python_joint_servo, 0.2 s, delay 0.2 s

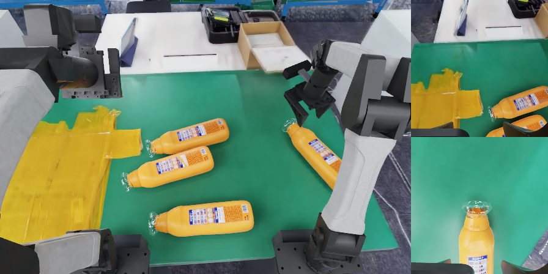R joints -9 126 101 -59 -1 -35, 405 -340 128, 11 0 -99, 43 -90 5, 74. L joints 1 71 71 -41 1 1, 333 252 326, 75 -1 -66, -1 -100 1, 74. Camera -92 30 736, 58 -3 -81, -3 -100 1
right.servo_j([-0.164, 2.206, 1.770, -1.026, -0.016, -0.612])
right.gripper.move(0.074)
left.servo_j([0.014, 1.240, 1.238, -0.723, 0.017, 0.010])
left.gripper.move(0.074)

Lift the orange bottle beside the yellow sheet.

right.servo_j([-0.161, 2.280, 1.787, -0.992, -0.040, -0.627])
